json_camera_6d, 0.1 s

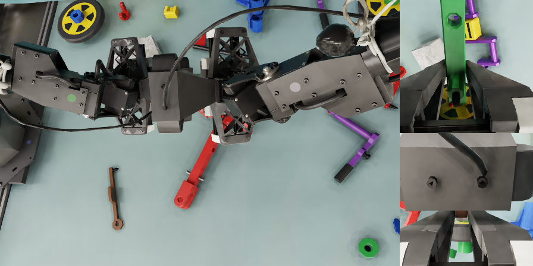R 14 -74 607, -33 -16 93, -6 -98 -19, 10. L -85 -91 711, 27 -23 93, 7 97 22, 16. Camera 707, -27 -36 -89
{"right": {"position": [0.014, -0.074, 0.607], "rotation": [-0.941, 0.117, -0.318, -0.059, -0.981, -0.187], "gripper": 0.010}, "left": {"position": [-0.085, -0.091, 0.711], "rotation": [0.960, -0.010, -0.280, 0.074, 0.973, 0.219], "gripper": 0.016}}

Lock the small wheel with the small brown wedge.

{"right": {"position": [0.016, -0.076, 0.612], "rotation": [-0.922, 0.129, -0.364, -0.060, -0.979, -0.194], "gripper": 0.000}, "left": {"position": [-0.085, -0.091, 0.711], "rotation": [0.960, -0.010, -0.280, 0.074, 0.973, 0.219], "gripper": 0.000}}
